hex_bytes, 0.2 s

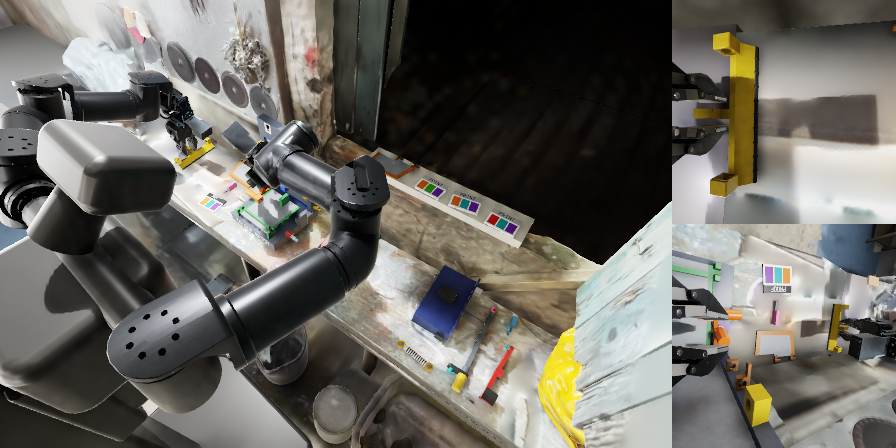R -217 690 736, -36 75 56, 64 -24 73, 28. L -513 803 1000, -11 99 8, -57 0 -82, 25. Camera 824, 0 77 64, 100 0 0

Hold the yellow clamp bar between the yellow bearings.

800800800800800800B9C80380181C8027FC814FFF
